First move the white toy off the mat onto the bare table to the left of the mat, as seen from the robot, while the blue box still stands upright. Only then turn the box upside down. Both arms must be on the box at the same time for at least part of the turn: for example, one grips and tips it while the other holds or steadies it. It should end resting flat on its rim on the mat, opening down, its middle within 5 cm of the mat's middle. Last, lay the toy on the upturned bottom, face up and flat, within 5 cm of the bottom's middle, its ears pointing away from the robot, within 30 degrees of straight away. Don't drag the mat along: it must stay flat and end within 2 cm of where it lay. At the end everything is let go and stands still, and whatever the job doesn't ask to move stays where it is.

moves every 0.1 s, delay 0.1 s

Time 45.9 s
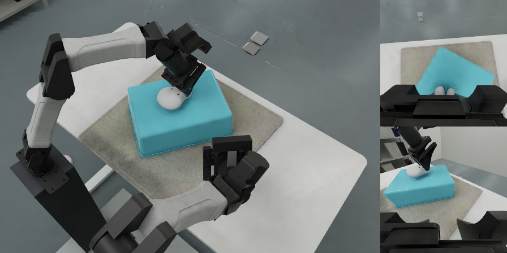C555 R521708370489544589599503511074 L494703428534589532572498431048

L505501506503498499490
L505503506503498499490
L504503506503498500490
L503502506503498500490
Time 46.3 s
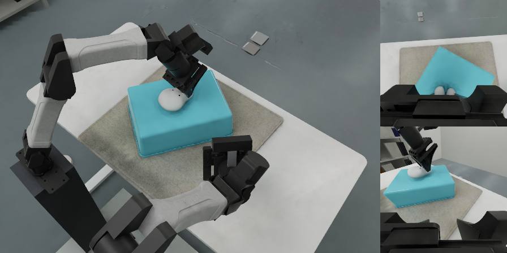C555 R521708370489544589599503511074 L495704428534588533572498431048

L502501505503498500490
L502500505503499500490
L502500505503499500490
L501500505
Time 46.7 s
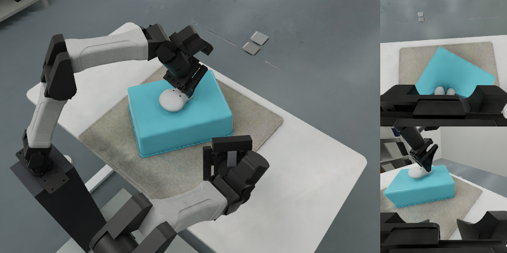C555 R521708370489544589599503511074 L495705428534588533573498431048

L501500505
L500499504
L500500503
hold
